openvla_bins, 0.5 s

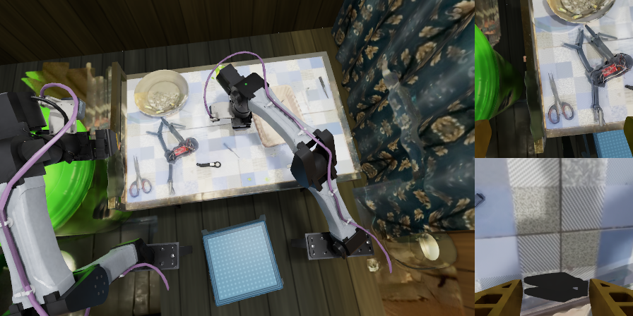R 2 -138 884, -12 16 98, -12 -98 14, 44. L -355 -41 609, -2 -19 98, 100 -4 2, 93. Camera 876, -1 -31 -95

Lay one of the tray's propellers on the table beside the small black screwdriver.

131 140 154 116 136 125 112 128 128 128 128 128 128 255
